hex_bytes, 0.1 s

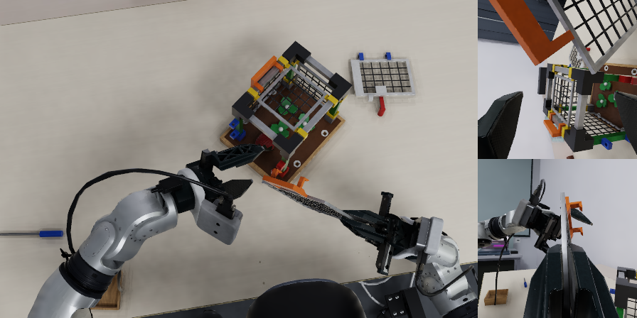R 150 718 133, -85 -46 24, 29 -5 96, 4. L 17 717 204, 84 33 42, -18 91 -37, 73. Camera 938, 0 96 29, 100 0 0

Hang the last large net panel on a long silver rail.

7FB7EE7F58027FE812FFF8088107DB7708C560C1EB
